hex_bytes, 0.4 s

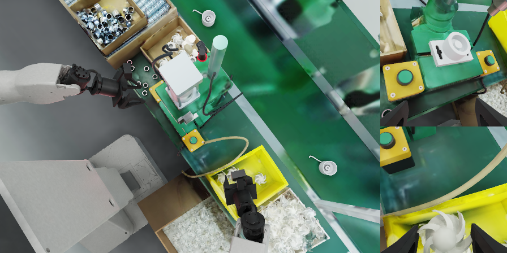R 147 977 -68, -14 77 62, 97 -1 23, 51. L -178 936 216, 79 61 -6, 24 -40 -88, 66. Camera 1117, -1 99 11, 100 1 0

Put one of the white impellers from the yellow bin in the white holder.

AC93AC9038ABCCC771E6B7059E187B4A9AE1174434
